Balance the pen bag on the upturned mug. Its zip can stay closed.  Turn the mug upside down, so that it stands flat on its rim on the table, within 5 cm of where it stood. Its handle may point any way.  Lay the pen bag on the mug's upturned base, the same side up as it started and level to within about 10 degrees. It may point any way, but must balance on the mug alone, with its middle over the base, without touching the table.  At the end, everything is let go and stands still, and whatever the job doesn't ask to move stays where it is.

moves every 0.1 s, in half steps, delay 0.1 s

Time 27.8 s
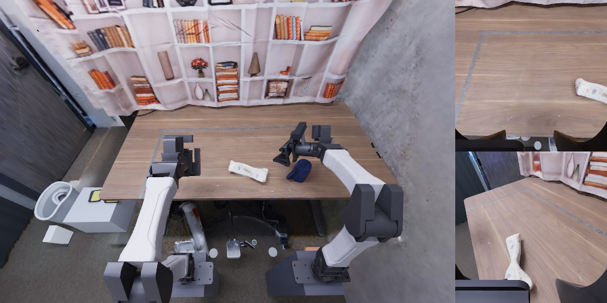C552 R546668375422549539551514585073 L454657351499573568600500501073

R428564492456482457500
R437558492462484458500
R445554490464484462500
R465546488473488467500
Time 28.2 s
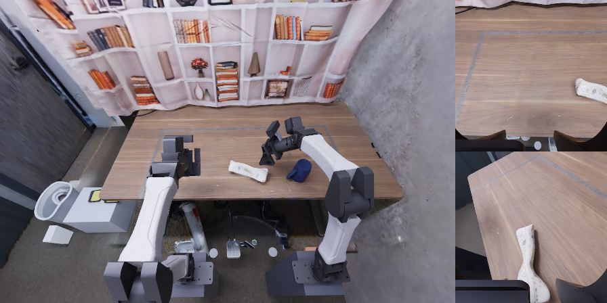C552 R532674375428567519545524586073 L454657351499573568600500501073

R479538492479492473500
R497528493488496481500
R502520501495498485500
R504514505499498490500
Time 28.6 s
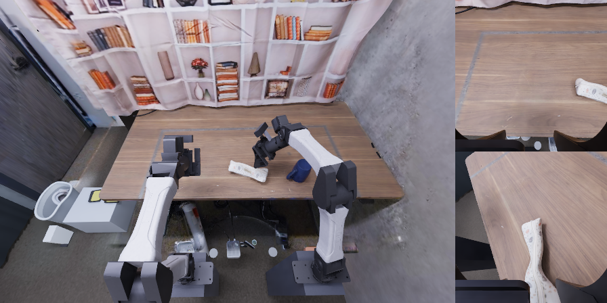C552 R529678372434574510545529584073 L454657351499573568600500501073

R501512510502498492500
R498510515504496493500
R497510517506496494500
R496510514505496496500
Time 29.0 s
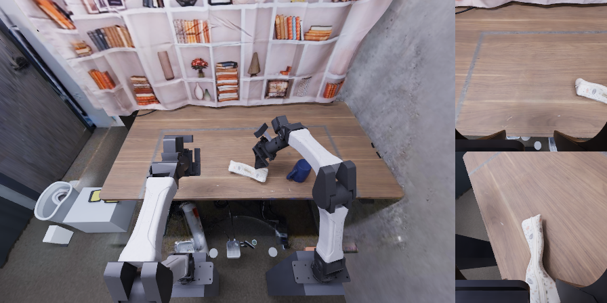C552 R530678373435575510546528584073 L454657351499573568600500501073

R497508505
R497504505
R500500504
R500498504
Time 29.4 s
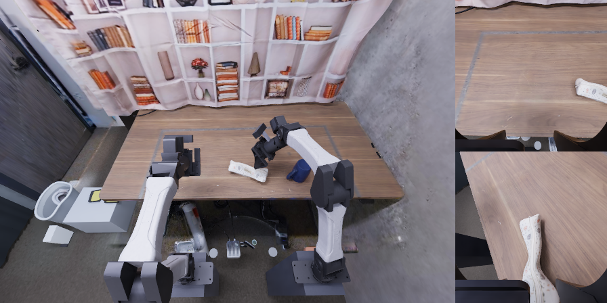C552 R529679373436576510545527585073 L454657351499573568600500501073

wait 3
R493504503
R490508505
R476520509
R465528516
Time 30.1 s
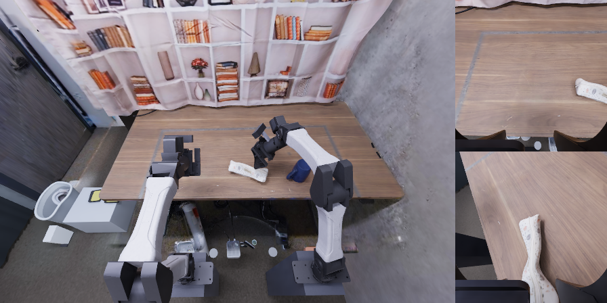C552 R529681373436577509544527586073 L454657351499573568600500501073

R453538520502500501500
R448544525
R455546524504502500500
R462546521506504501500
